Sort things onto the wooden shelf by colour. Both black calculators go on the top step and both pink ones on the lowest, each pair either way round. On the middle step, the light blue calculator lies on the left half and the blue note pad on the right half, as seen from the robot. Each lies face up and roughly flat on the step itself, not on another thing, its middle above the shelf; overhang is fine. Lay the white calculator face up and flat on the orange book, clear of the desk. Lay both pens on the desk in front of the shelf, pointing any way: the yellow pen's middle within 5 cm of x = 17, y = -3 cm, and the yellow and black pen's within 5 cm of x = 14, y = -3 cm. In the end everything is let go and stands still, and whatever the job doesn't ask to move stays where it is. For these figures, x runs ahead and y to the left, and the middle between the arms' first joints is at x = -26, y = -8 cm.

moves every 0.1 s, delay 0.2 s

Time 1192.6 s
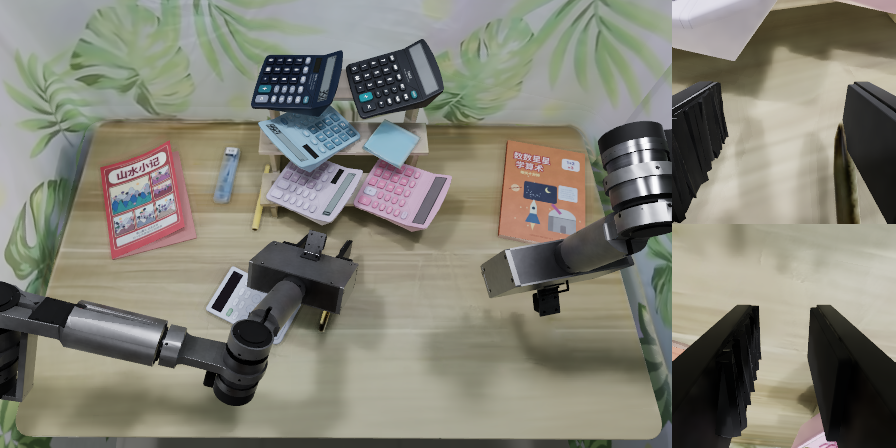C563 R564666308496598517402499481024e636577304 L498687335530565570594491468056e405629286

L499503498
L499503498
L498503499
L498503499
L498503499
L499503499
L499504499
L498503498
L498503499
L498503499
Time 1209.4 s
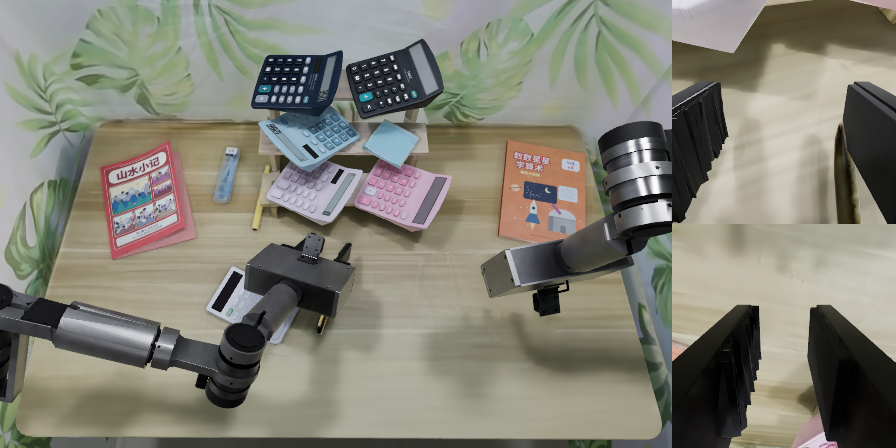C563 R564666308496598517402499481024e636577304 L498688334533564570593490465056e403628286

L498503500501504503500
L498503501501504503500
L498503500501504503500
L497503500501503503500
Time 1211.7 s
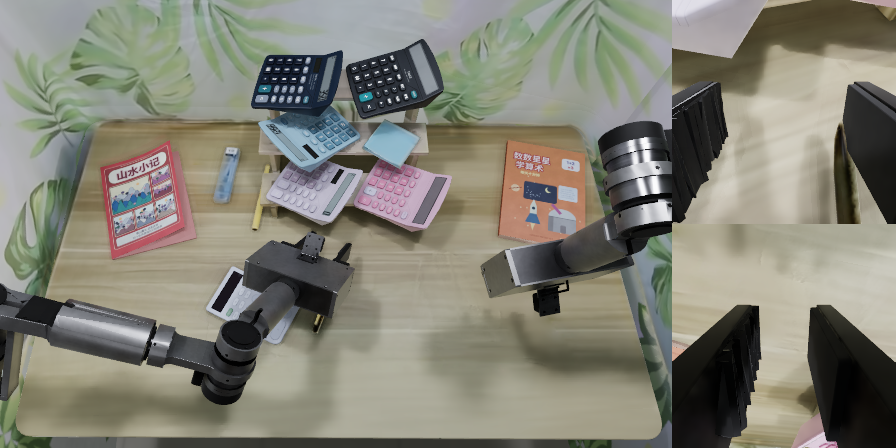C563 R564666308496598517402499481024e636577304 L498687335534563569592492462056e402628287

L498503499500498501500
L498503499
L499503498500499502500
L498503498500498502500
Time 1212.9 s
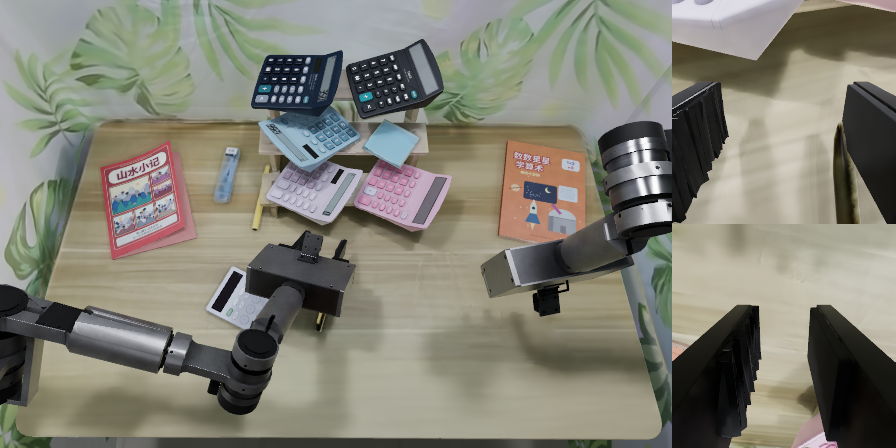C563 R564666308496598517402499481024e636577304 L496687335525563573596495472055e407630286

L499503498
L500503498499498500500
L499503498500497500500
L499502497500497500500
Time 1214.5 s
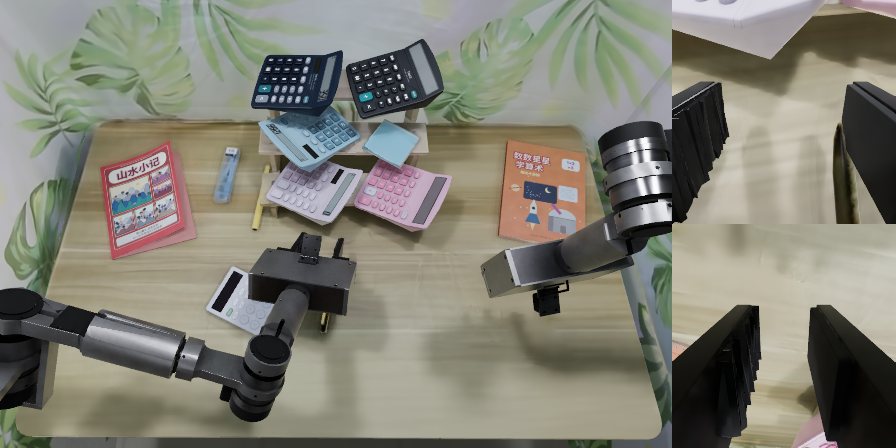C563 R564666308496598517402499481024e636577304 L495686335518563575598495481055e410631285

hold
hold
hold
hold
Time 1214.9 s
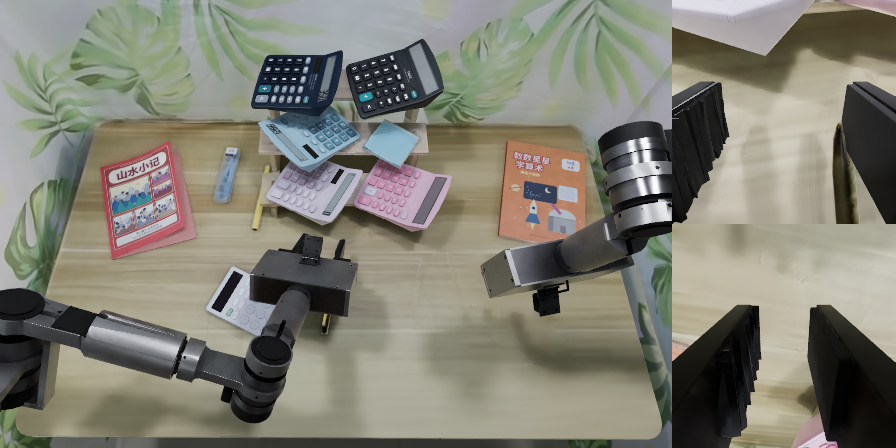C563 R564666308496598517402499481024e636577304 L495686334519564575598494481055e410631285

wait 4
L500503501
L500504501
L500503500
hold
L500501500
L500502500
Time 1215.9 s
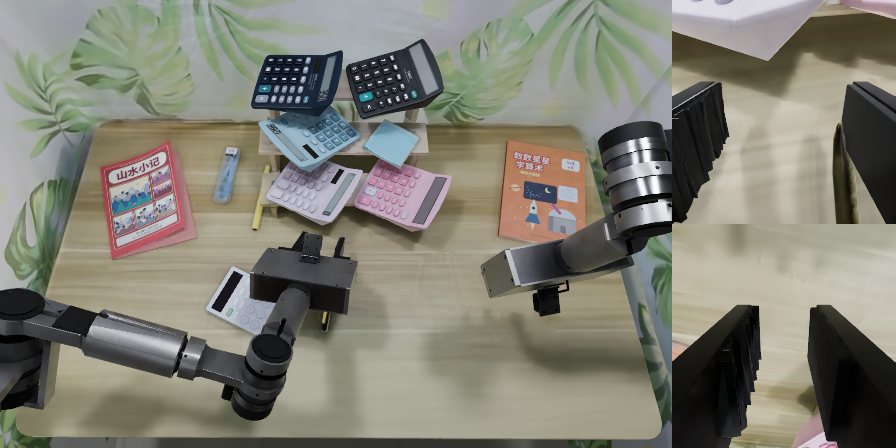C563 R564666308496598517402499481024e636577304 L495687336518563575598494481055e410631285

L500502500
L500502500
hold
L500501500
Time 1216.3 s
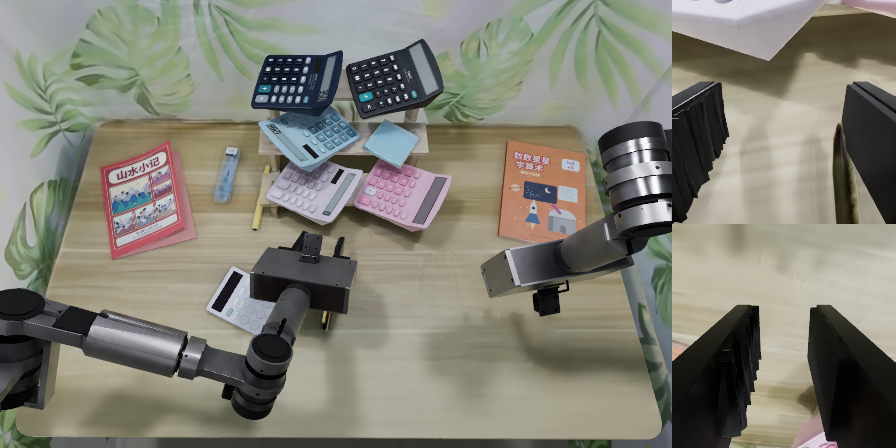C563 R564666308496598517402499481024e636577304 L495687336518563576598494481055e410631285

L500502500
hold
L500501499500496500500
L500501498500492500500
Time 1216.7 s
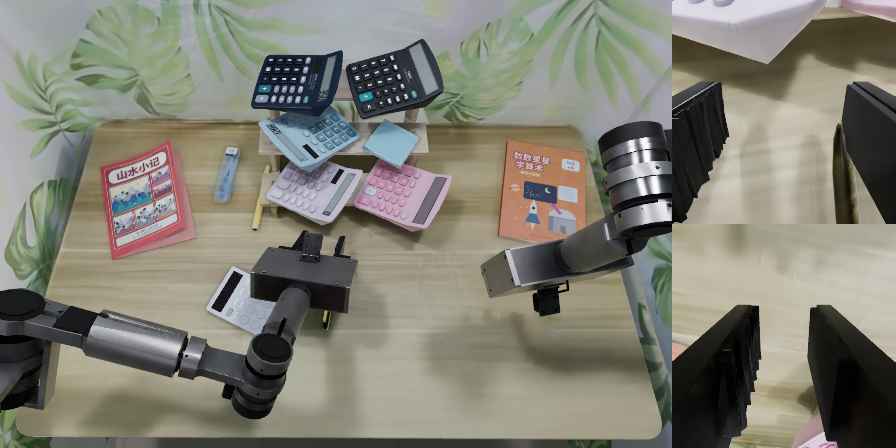C563 R564666308496598517402499481024e636577304 L495687336519562576598494481055e411632285

L503506494499491500500e520509494
L505503496499493500500
L501503497499494500500
L501510495498493500500e516507494
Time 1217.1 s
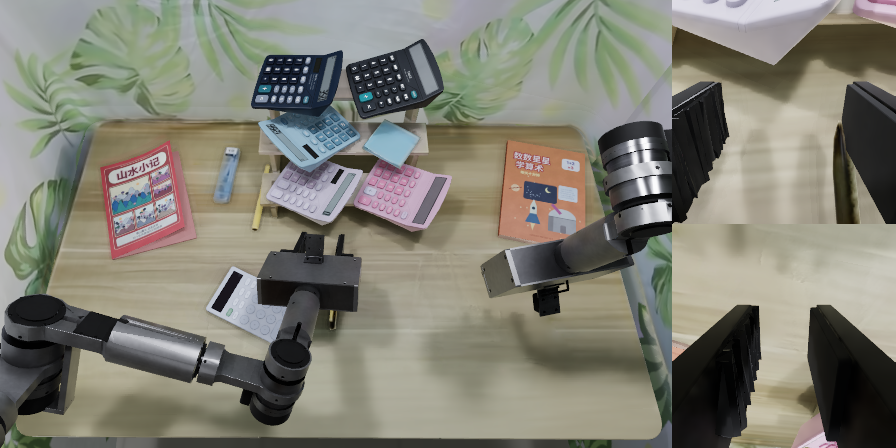C563 R564666308496598517402499481024e636577304 L495686336512562578599494490055e416634284

L506512492498494499500e516508493
L504504497
L503507495e503502498
L500503500500501501500
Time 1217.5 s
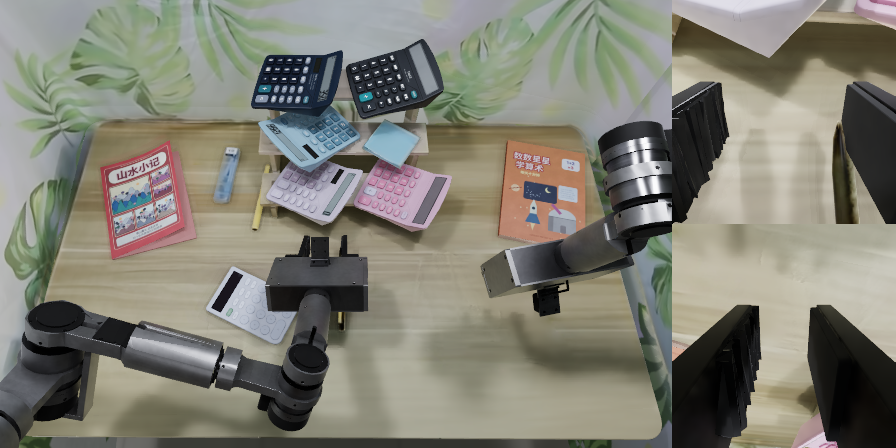C563 R564666308496598517402499481024e636577304 L496687335506562578600493498055e421635283

L499515495498504502500e496503497
L500503500499505500500
L498516496498509502500e483501499
L496504502500507501500
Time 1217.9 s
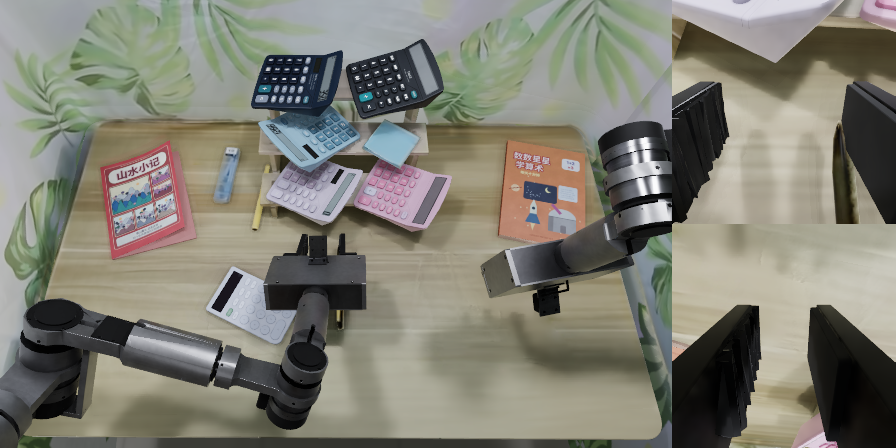C563 R564666308496598517402499481024e636577304 L496686336508562578600493496055e419634283

L497503501500509502500
L497502502500510503500
L496502502500509503500
L496502502501509502500
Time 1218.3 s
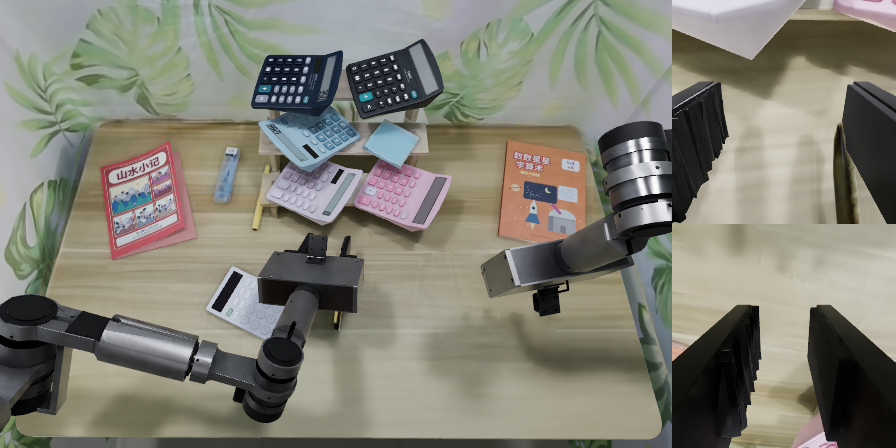C563 R564666308496598517402499481024e636577304 L498687336519562576598489484055e413633284

L497502501501506502500
L496502502500505503500
L498503502500508503500
L497502502501508503500
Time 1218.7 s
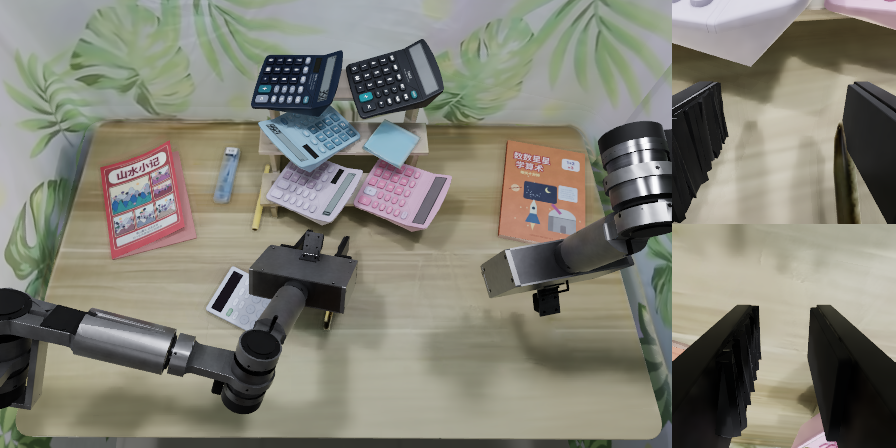C563 R564666308496598517402499481024e636577304 L497687336526562574596489475056e406631285

L497502501501507503500
L497503501500505502500
L497502501500503502500
L498502500
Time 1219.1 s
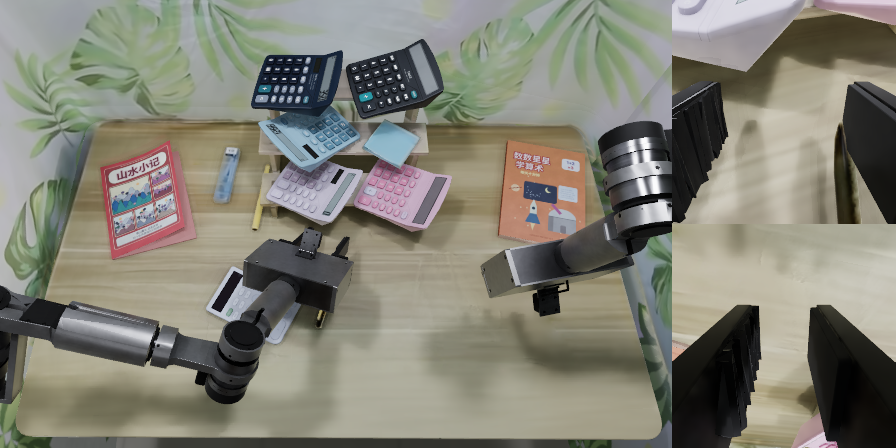C563 R564666308496598517402499481024e636577304 L497687337533562572594489466056e402628286

L498503500501500503500
L499502499501498503500
L500502498500497502500
L500503498500495501500
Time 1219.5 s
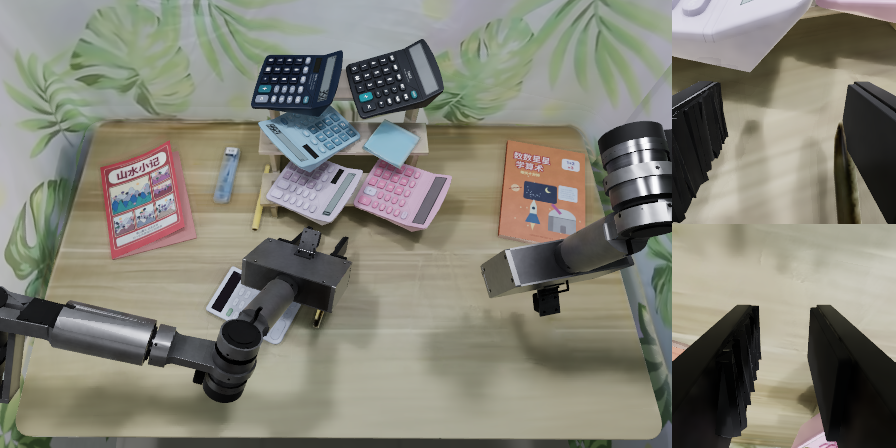C563 R564666308496598517402499481024e636577304 L497687337532562572594491466056e402628286

L499502497500493500500
L500502496500493500500
L498515492498489502500e524518490
L508514487497493501500e522516490
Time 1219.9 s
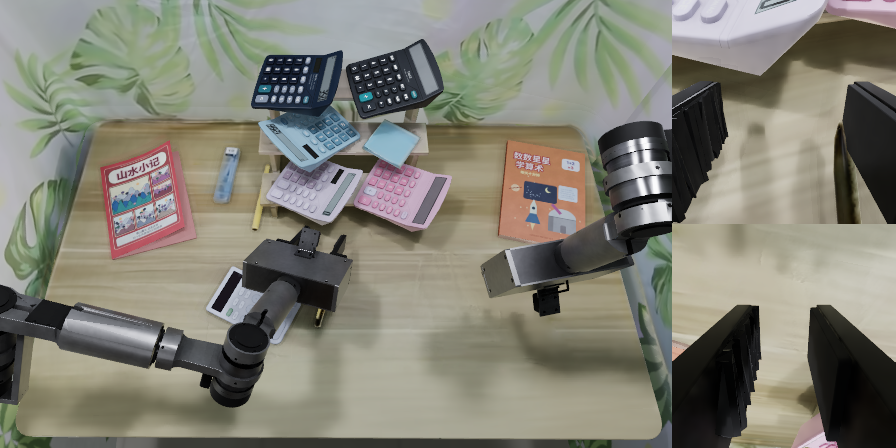C563 R564666308496598517402499481024e636577304 L495686338526561574596492472056e405629286

L504505495
L499516491497497501500e507507495
L500511493e502504496
L501503498
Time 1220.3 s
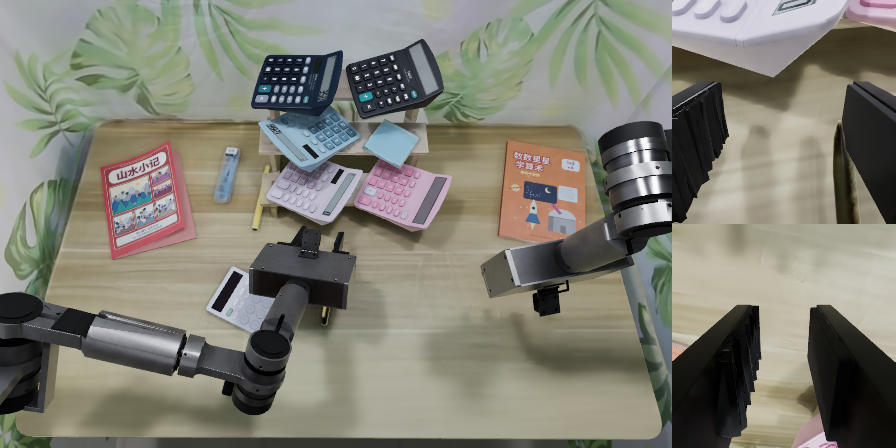C563 R564666308496598517402499481024e636577304 L495686338519561577598494481055e410632284

L503521489497500501500e505507494
L500505499
L500500500500500500500e503507495
L499484507
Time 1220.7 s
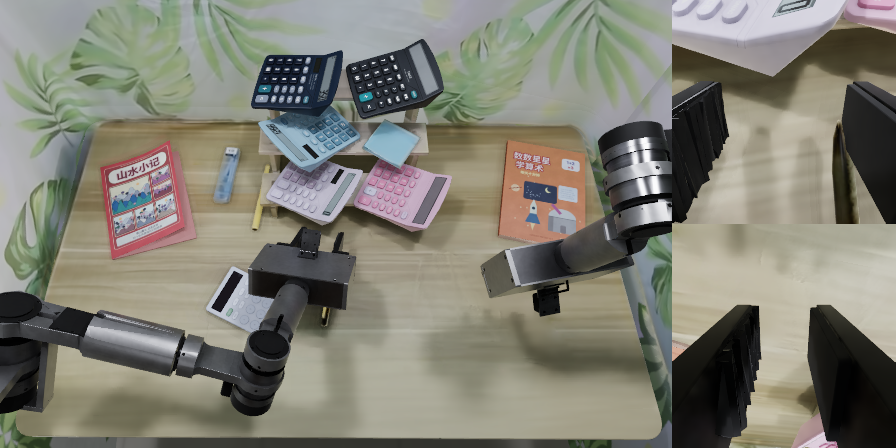C563 R564666308496598517402499481024e636577304 L495686338519561577598493481055e409632285

L500500500
L500500500
hold
hold
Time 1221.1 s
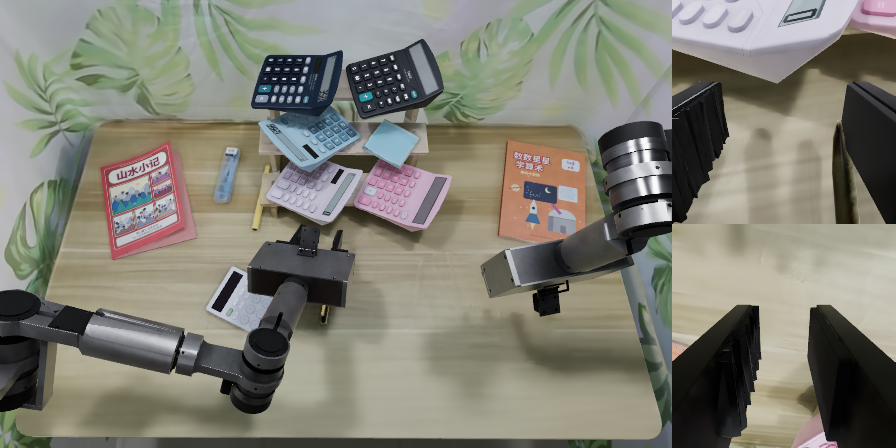C563 R564666308496598517402499481024e636577304 L494685338519561577598493481055e409632285

hold
L500499500
L500497500
L500496500
L501497497500502500500
L501498496500504500500
L500499496
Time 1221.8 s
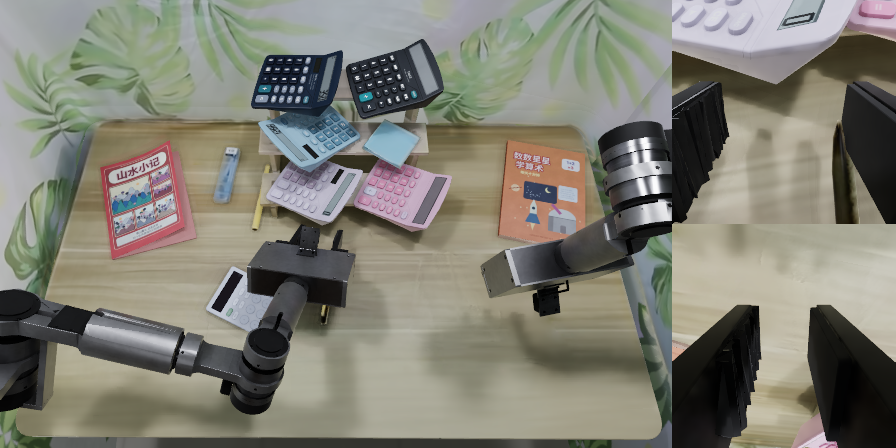C563 R564666308496598517402499481024e636577304 L494684338519561577598493481055e409631285

L500500496500502500500
L501500496500503500500
L501500496500503500500
L501500497
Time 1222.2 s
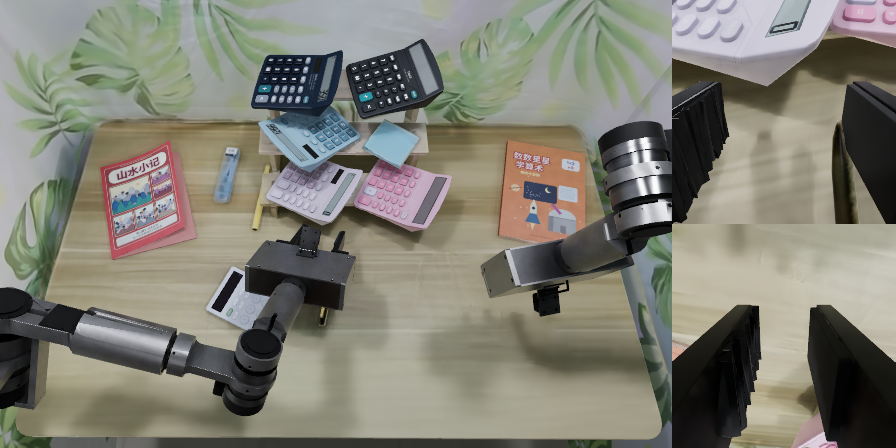C563 R564666308496598517402499481024e636577304 L495683337523561576597493477055e407631285

L500500497500502500500
L500499497
L500500498
L501500498500501500500
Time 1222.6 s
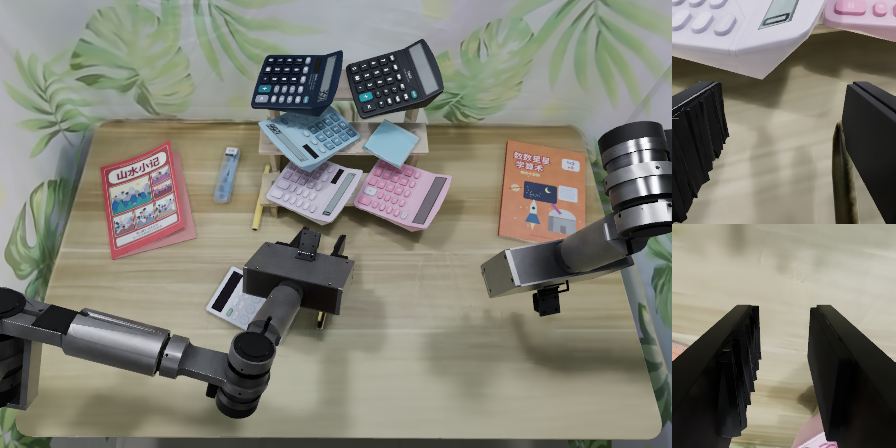C563 R564666308496598517402499481024e636577304 L495683335525561575596493474055e406631285

L500500498500502500500
L500501498
L500501498500501501500
L500500498500502500500
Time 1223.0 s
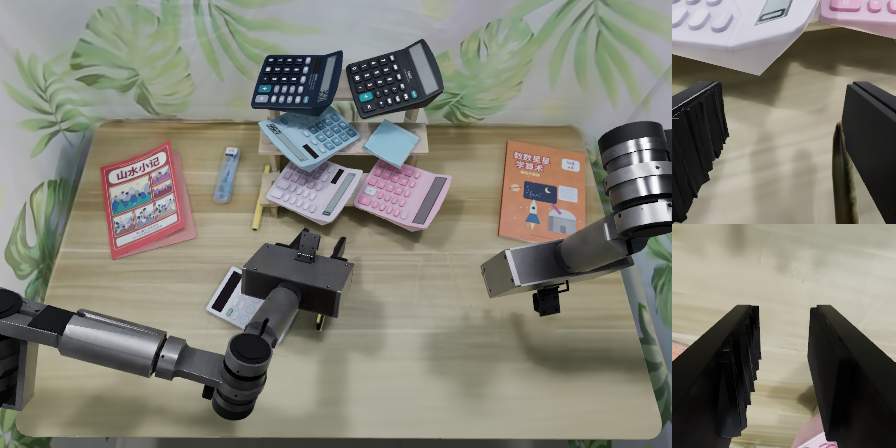C563 R564666308496598517402499481024e636577304 L495683335526561575596493472055e405630285

L500500498
L500501498500501500500
L501501498
L500501499e498505496
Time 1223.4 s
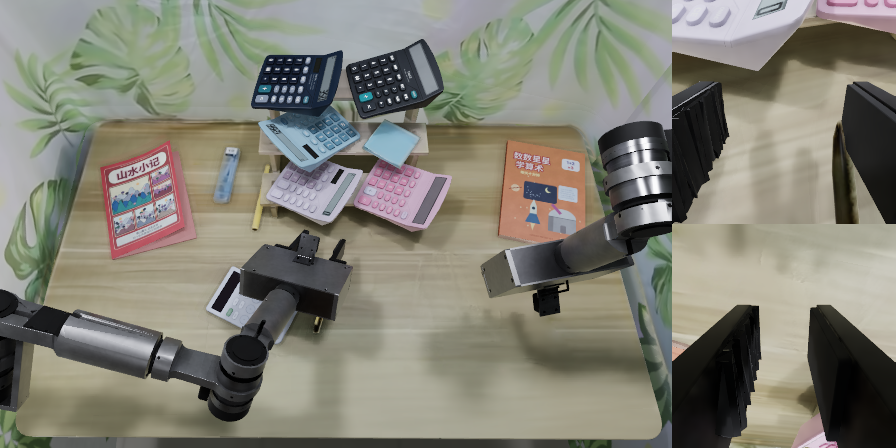C563 R564666308496598517402499481024e636577304 L496683334528561574595493470055e404630285

L500502499e498505495
hold
hold
hold
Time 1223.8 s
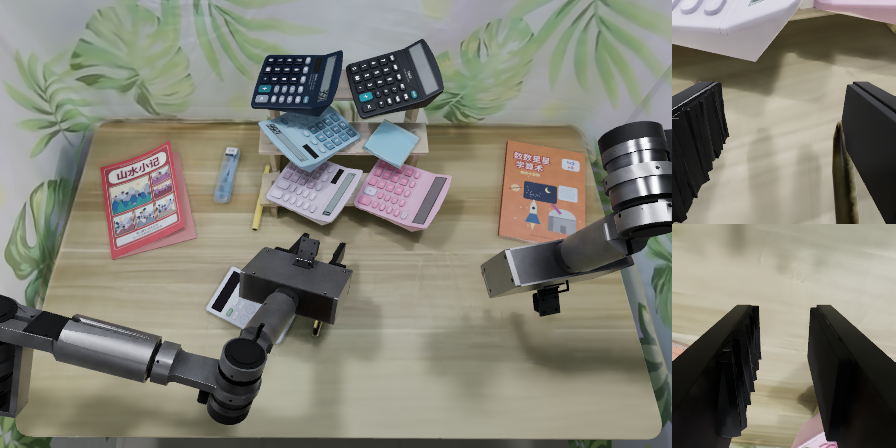C563 R564666308496598517402499481024e636577304 L495684333528561574595493469055e403632284

hold
hold
hold
L500501500
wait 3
L500503501
L500504501
L500502500
L500501500
L500502500
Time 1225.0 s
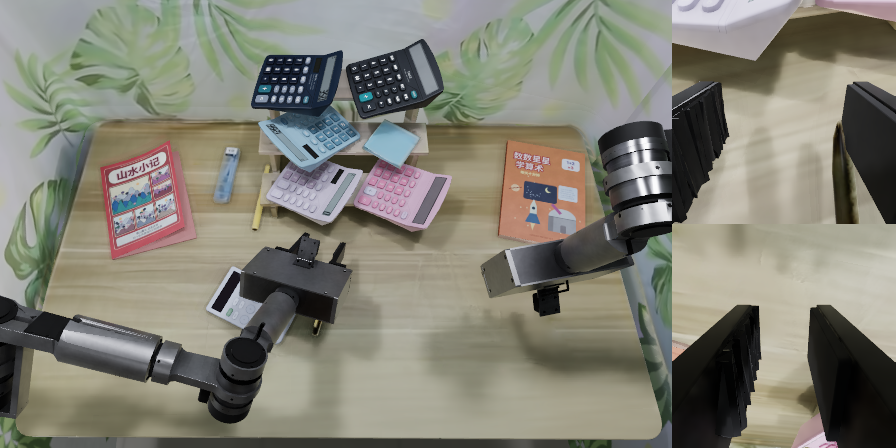C563 R564666308496598517402499481024e636577304 L496685333528561574595493469055e403632283

hold
L500502500
L500502501
L500502501
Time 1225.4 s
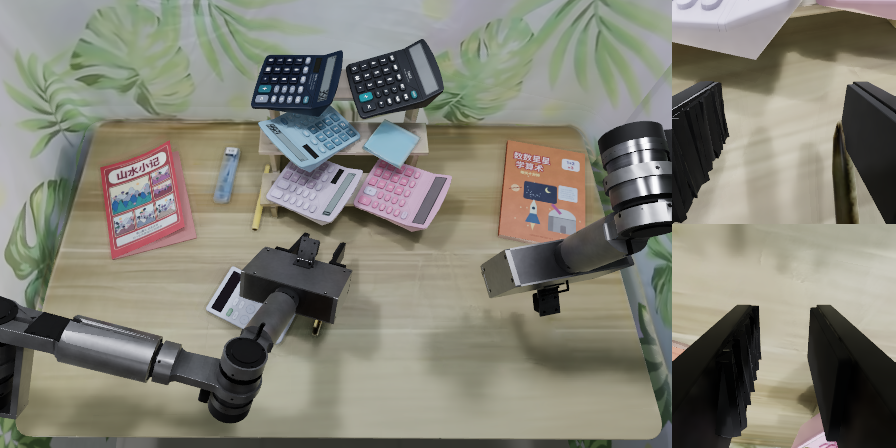C563 R564666308496598517402499481024e636577304 L495685333528561574595493469055e403632283

hold
L500502500
L500502500
L500502500
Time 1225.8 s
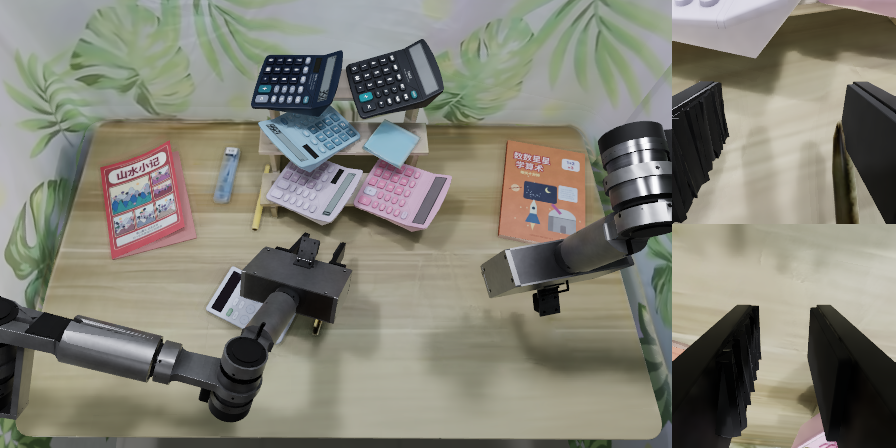C563 R564666308496598517402499481024e636577304 L496686334528561574595493469055e403632283

hold
L500502500
hold
hold
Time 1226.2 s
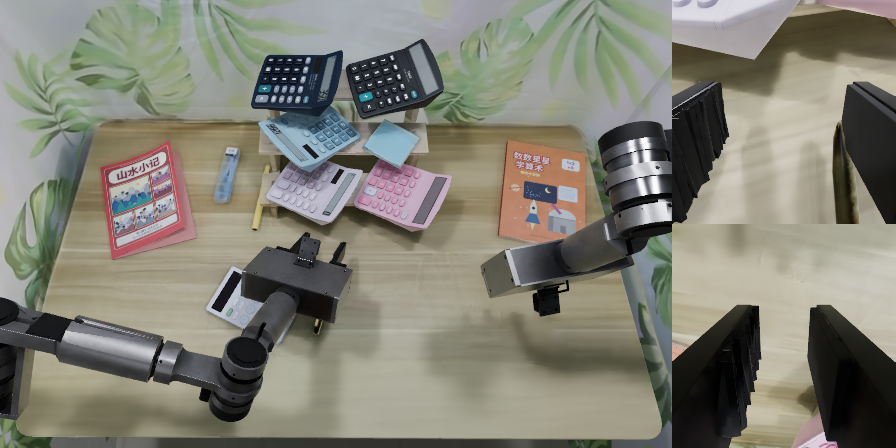C563 R564666308496598517402499481024e636577304 L496686334529560574595493469055e403632283

hold
L500502500
L500502500
L500502500
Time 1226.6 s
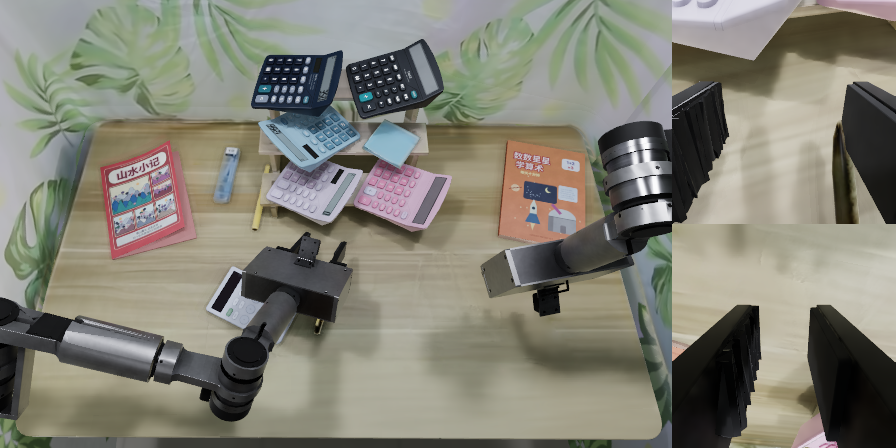C563 R564666308496598517402499481024e636577304 L496686334529560575595492470055e403632283

L499502500
L499502499
L500502499
L500502500
L499503500
L499502500
L499502499
L499503499
L499502500
L499502500
L500503499
L500503499
L499502500
L499502500
L499503499
L499503499
L499502500
L499503499
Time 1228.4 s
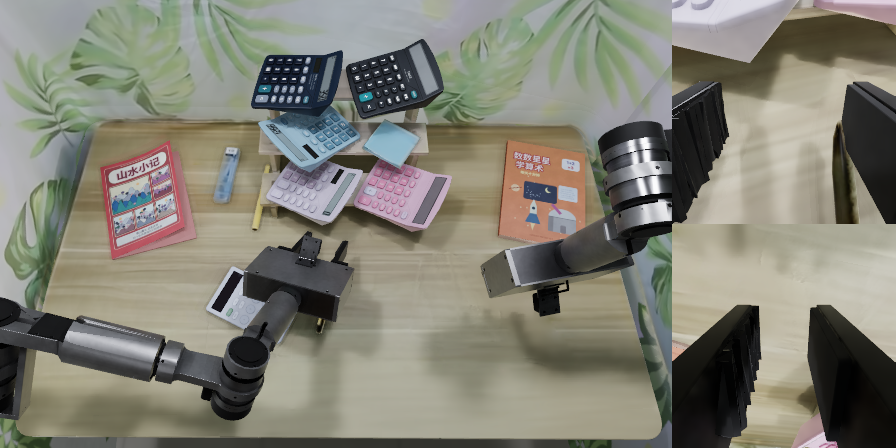C563 R564666308496598517402499481024e636577304 L497686335529560575595491470055e404632283

L499503499
L499502500
L499502499
L499503499
L499503500
L499503499
L499503499
L499503499
L498502500
L498503500
L499503499
L500502499
L499503499
L498503499
L499503499
L499503499
L499503499
L499503500
L499503499
L498503499
L498503500
L499503499
L499503499
L499503499
L499503499
L499503499
L499503499
L499503499
L498503500
L498503500
L499502499
L499503499
L499503499
L499503499
L499503499
L499502499
L498503499
L498503499
L499503499
L499503499
L499503499
L499503499
L499503499
L499503499
L499503499
L499503499
L499503499
L499503499
L499503499
L499503499
L498503499
L498503499
L499503499
L499503499
L499503499
L499503499
L499503499
L499503499
L499503499
L499503499
L498503499
L499503499
L499504499
L499503499
L499503499
L498503500
L498503500
L498503499
L499503499
L499503499
L499503499
L499503499
L499503499
L499503499
L498503499
L498503499
L499503499
L499503499
L499503499
L499503499
L499503499
L499503499
L498503499
L499503499
L499503499
L499503499
L498504499
L499503499
L499503499
L499503499
L498503499
L498503499
L499503499
L499503499
L499503499
L499503499
L499503499
L499503499
L499504499
L498503499
L498503499
L499503499
L499503499
L499503499
L499503499
L499503499
L498503499
L498504499
L499503499
L499503499
L499503499
L499503499
L499503499
L498503499
L498503499
L499503499
L499504499
L499503499
L499503499
L498503499
L498503499
L499503499
L499503499
L499503499
L499503499
L499503499
L499504499
L498504499
L498503499
L499503499
L499503499
L499503499
L498503499
L498503499
L499503499
L499503499
L499503499
L499504499
L499503499
L498503499
L498503499
L499503499
L499503499
L499503499
L499504498
L499503499
L499503499
L498504499
L498503499
L498503499
L499503499
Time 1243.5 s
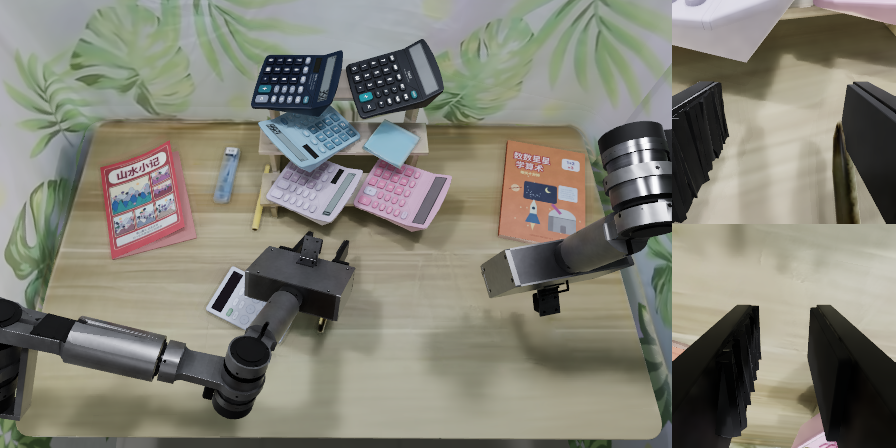C563 R564666308496598517402499481024e636577304 L497687335530559575595491470055e404633283

L499503499
L499503499
L499503499
L499504499
L499503499
L498503499
L498503499
L499503499
L499504498
L499503498
L498503499
L498504499
L499503499
L499503499
L499504499
L499503499
L499503499
L498504499
L498503499
L499503499
L499503499
L499503499
L499503499
L499503498
L498504499
L498504499
L499503499
L499503499
L499503499
L499503499
L498503499
L498503499
L499504499
L499504498
L499503498
L499503499
L498503499
L498503499
L499504499
L499503499
L499503499
L499504499
L499503499
L498503499
L498503499
L499503499
L499504499
L499503499
L498503499
L498503499
L499503499
L499504498
L499504498
L499503499
L499503499
L498503499
L498503499
L499504499
L499504499
L499503499
L498503499
L498503499
L499503499
L499504498
L499503499
L499503499
L498504499
L498503499
L499503499
L499504499
L498503499
L498503499
L499503498
L499503499
L499504499
L499503499
L499503499
L498504499
L498503499
L498503499
L499504498
L499503499
L499503499
L499504499
L499503499
L498503499
L498504499
L498503499
L499503498
L499504498
L499503499
L499503499
L499503499
L498503499
L498504499
L499504499
L499503498
L499503499
L498504499
L499503498
L499503499
L498504499
L498503499
L499503499
L499504499
L499504499
L498503499
L498503499
L499503499
L499503498
L499504499
L499504499
L498503499
L498503499
L498503499
L499503498
L499504498
L499504499
L499503499
L499503499
L498504499
L498503499
L499503499
L499503499
L499504498
L499504498
L498503499
L498503499
L499504499
L499504499
L499503499
L498503499
L498503499
L498503499
L499504498
L499504498
L499503499
L499503499
L498503499
L498504499
L499504499
L499503499
L499503498
L499503499
L498504499
L498504499
L499503499
L499503499
L498503499
L498504499
L499504499
L499503498
L499503498
L498503499
L498504499
L499504499
L499503499
L499503498
L498503499
L498503499
L499504499
L499504498
L499503498
L499503499
L499504499
L498504499
L498503499
L499503499
L499503498
L499503498
L499504499
L499504499
L498503499
L498503499
L498504499
L499504499
L499503498
L499503498
L498504499
L498504499
L498503499
L499503499
L499504499
L499504498
L499503498
L498503499
L498503499
L499504499
L499504499
L499503499
L498503499
L498503499
L499504498
L499504498
L499503499
L498503499
L498504499
L499503499
L499503498
L499504498
L499504499
L498503499
L498503499
L498504499
L499504499
L499503499
L498503498
L498504499
L499503499
L499503498
L499504499
L499503499
L498503499
L498504499
L499504499
L499503498
L499503498
L499503499
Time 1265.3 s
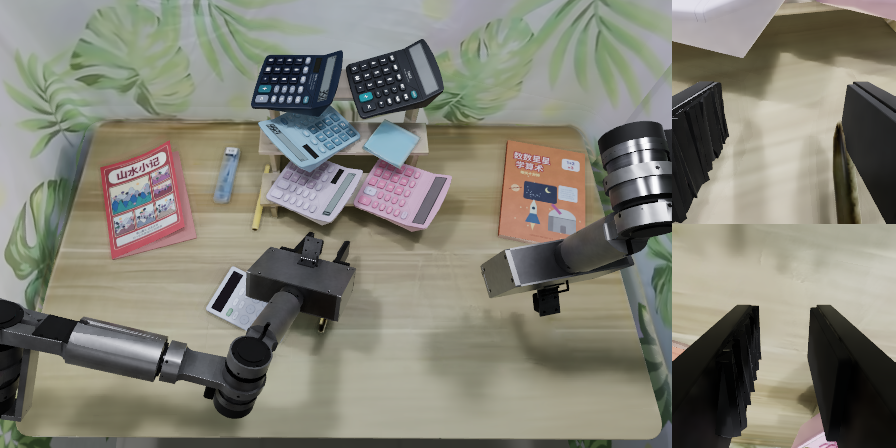C563 R564666308496598517402499481024e636577304 L497688335530559575595490470055e404633283

L499503499
L498504499
L498504499
L499503499
L499503499
L498503499
L498503499
L499504499
L499504498
L499503498
L498503499
L498504499
L499504499
L499503499
L499503499
L498504499
L498503499
L499503499
L499504498
L498504498
L498503499
L499503499
L499503499
L499504499
L498504499
L498503498
L499503499
L499503499
L498503499
L498504499
L499504498
L499503499
L499503499
L498504499
L498504499
L499503499
L499503498
L499503498
L499504499
L498504499
L498503499
L499503498
L499504498
L499504499
L499503499
L498503499
L498503499
L499504498
L499504498
L499503499
L499503499
L498504499
L498504499
L499503499
L499503498
L498503498
L498504499
L499504499
L499503499
L499503499
L499503499
L498504498
L498504499
L499503499
L499503498
L498504499
L498504499
L499503499
L499503499
L499503498
L498504499
L498504499
L499503499
L499503499
L498503499
L498503499
L499504498
L499504498
L499503499
L498503499
L498504499
L499504499
L499503498
L499503498
L499504499
L499504499
L498503499
L498503499
L498503499
L499504499
L499504498
L499503498
L498503499
L498503499
L499504499
L499504499
L499503499
L498503499
L498503499
L499503498
L499504498
L499504499
L498503499
L499503499
L499504499
L499503498
L498503499
L498504499
L499504498
L499503499
L499503499
L498502498501501502500
L498501498502501501500
L499502498
L498502498502501501500
L498501499
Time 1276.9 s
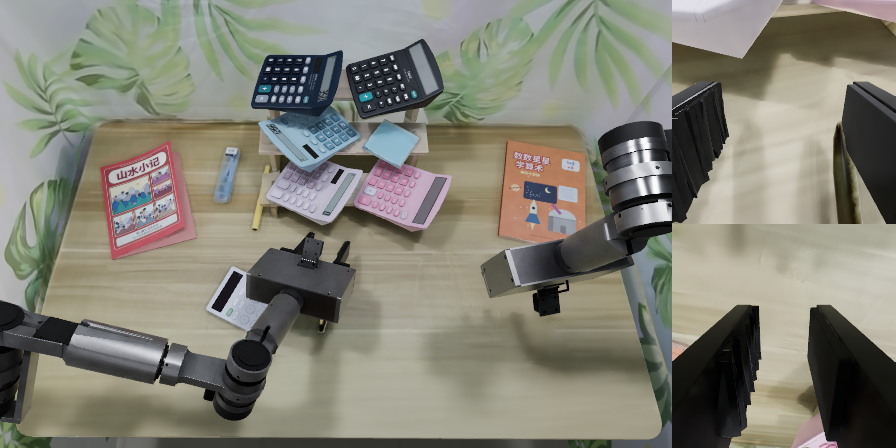C563 R564666308496598517402499481024e636577304 L498688335530558576595490470055e404633282

L498502498502501501500
L498501498
L498501498502501501500
L498502499
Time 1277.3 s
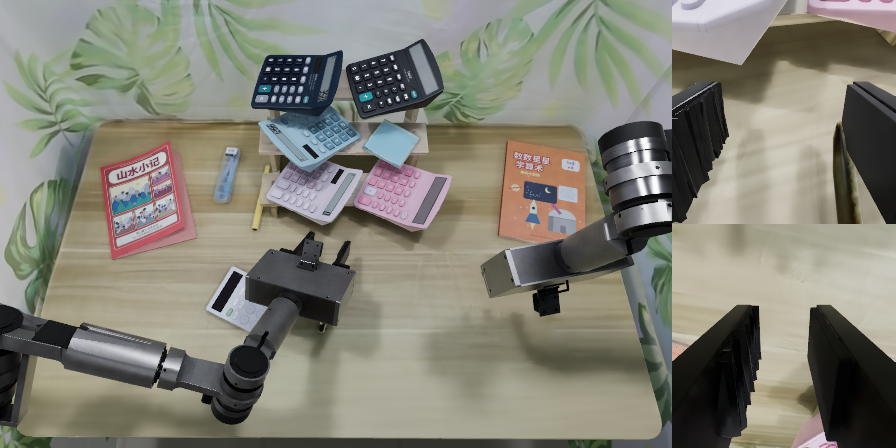C563 R564666308496598517402499481024e636577304 L498686335531555578595490469055e404634282

L499502498502500501500
L499502498
L498504499
L498504499
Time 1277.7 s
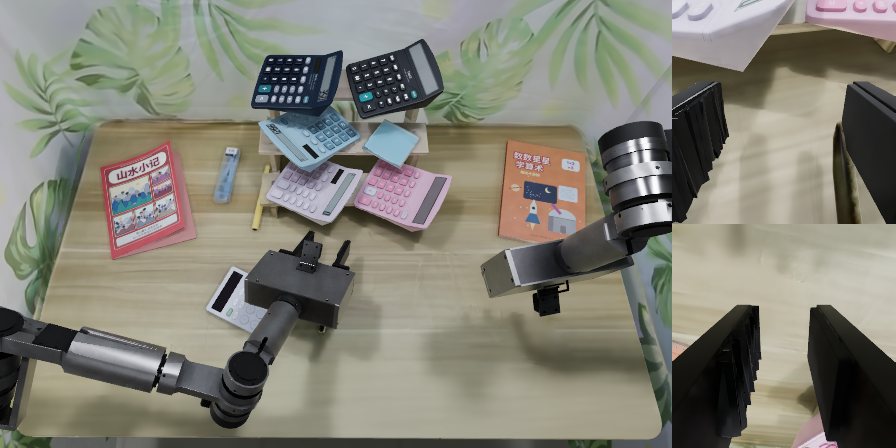C563 R564666308496598517402499481024e636577304 L498685335531552579595490469055e403635281

L498503499
L498504499
L498504499
L499503499
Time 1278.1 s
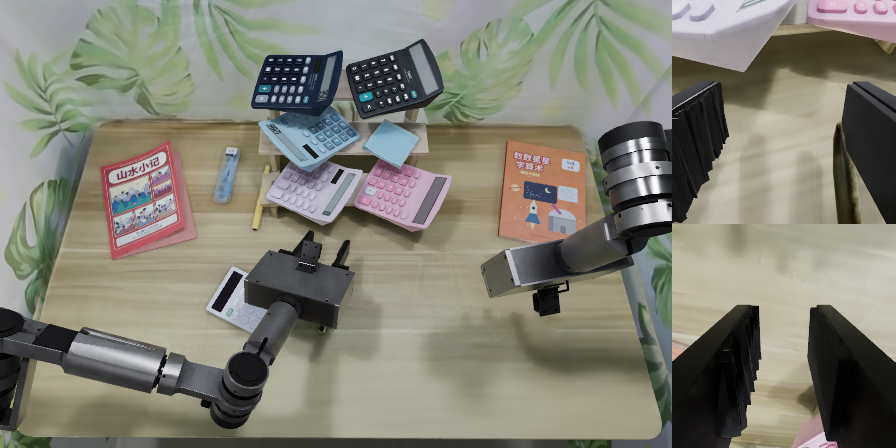C563 R564666308496598517402499481024e636577304 L498685335531552580595490469055e403635281

L499504498
L498504499
L498503499
L499504498
L499504499
L498503499
L498504499
L499504499
L499504499
L498504499
L498503498
L499503498
L499504499
L498504499
L498504499
L499504499
L499503499
L498503499
L498504499
L499504498
L499504498
L498504499
L498503499
L499504499
L499504499
L498503499
L498504499
L499504498
L498504499
L498504499
L499504498
L499504499
L498503499
L498503499
L499504499
L499504498
L498504499
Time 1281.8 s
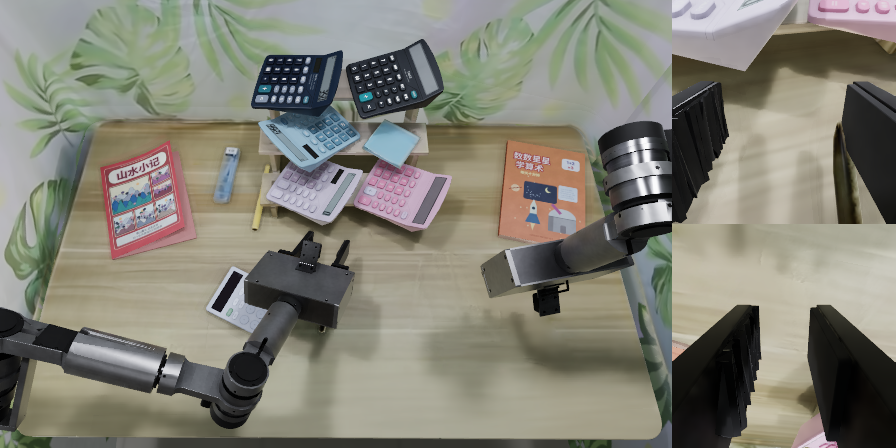C563 R564666308496598517402499481024e636577304 L497685335531552580595490470055e403635281

L498504499
L499503499
L499504499
L498504499
L498503499
L498503499
L498504498
L499504498
L499504499500501503500
L498504499499501503500
L499504499
L499504499
L498503499
L499503499
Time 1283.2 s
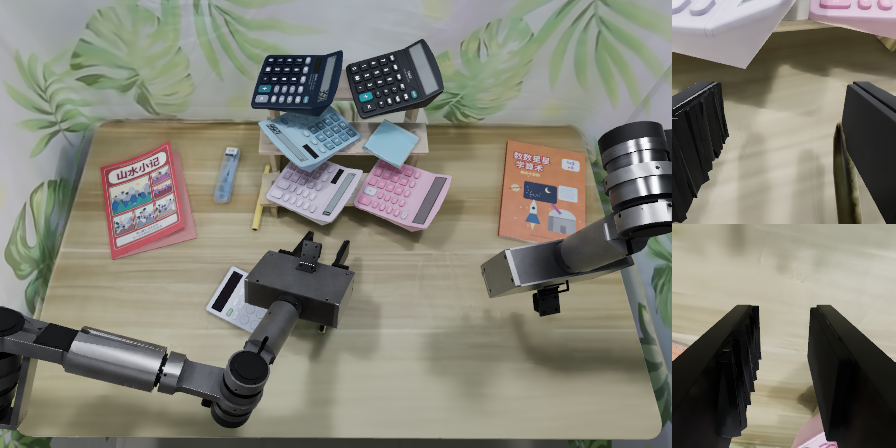C563 R564666308496598517402499481024e636577304 L497686335531553579595490470055e404635281

L499504498
L499504498
L499504499
L498503499
L498503499
L499504499
L499504499
L499504499
L498504499
L498503499
L498503499
L499504498
L499504499
L499503499
L498503499
L498504499
L499504499
L499503499
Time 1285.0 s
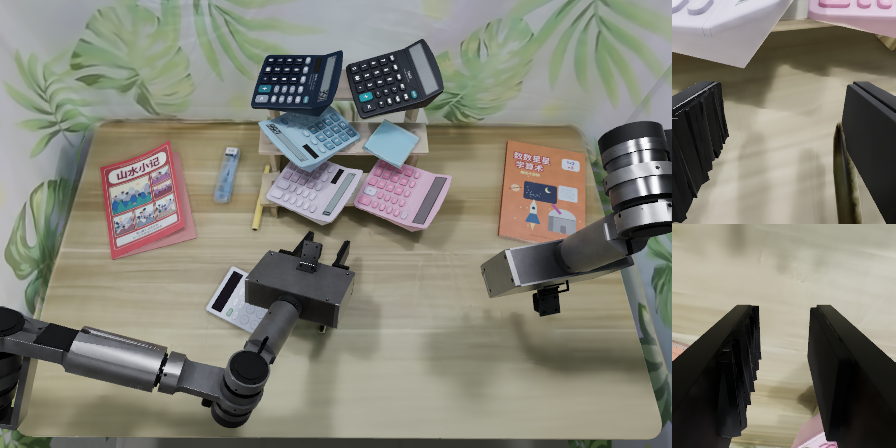C563 R564666308496598517402499481024e636577304 L498686335531553579595490469055e404635281

L498503499
L498504499
L499503499
L499503499
L498504498
L498504499
L499504499
L499503499
L498503499
L498504499
L499504499
L499503499
L498503499
L498504499
L499504499
L499503499
L499503498
L498504499
L498504499
L498503499
L498503499
L499504499
L499504499
L498503499
L499503499
L499504499
L498504499
L498503499
L499503499
L499504499
L498504499
L498503499
L498503499
L498504499
L499504499
L499503498
L498503498
L498504499
L499504499
L499503499
L498503499
L499504499
L499504499
L498503499
L498504499
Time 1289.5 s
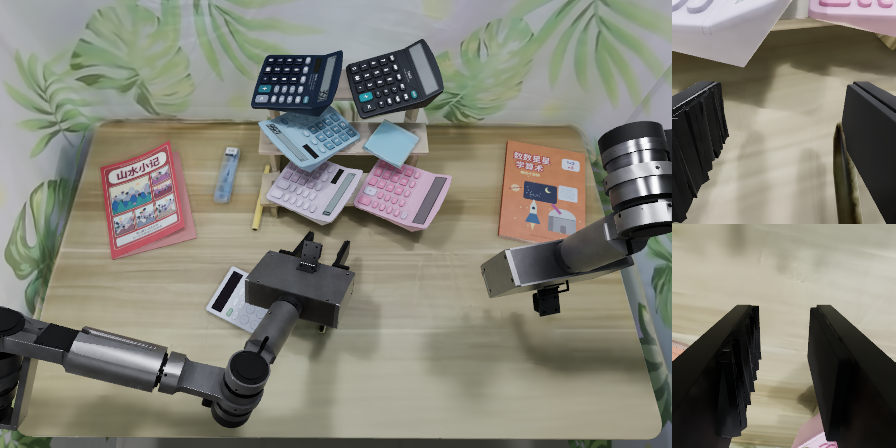C563 R564666308496598517402499481024e636577304 L498686335531553579595490469055e404635281

L499504499
L499503499
L498503499
L498504499
L499504499
L499503499
L498503499
L498504499
L499504499
L498503499
L498503498
L499504499
L499504499
L498503499
L498504499
L499504499
L498503499
L498503499
L499504499
L499504499
L498503499
L498503499
L499504499
L499504499
L498503499
L498503499
L499504499
L499504499
L498503499
L498504498
L499504498
L499503499
L498503499
L498504499
L499504499
L499503499
L498504499
L498504499
L499503499
L499503499
L498504498
L498504499
L499503499
L499504499
L498504499
L498503499
L498503499
L499504499
L499504499
L498503498
